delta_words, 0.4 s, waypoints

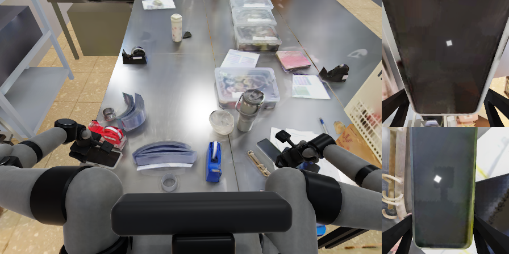R 401 795 499, -18 94 29, 84 0 55, 64. L -410 788 523, -16 99 3, -23 -1 -97, 80. Camera 851, 2 76 65, 100 -2 0

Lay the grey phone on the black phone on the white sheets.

R right 74 down 6 near 12 cw 1 close 42 L right 0 close 41
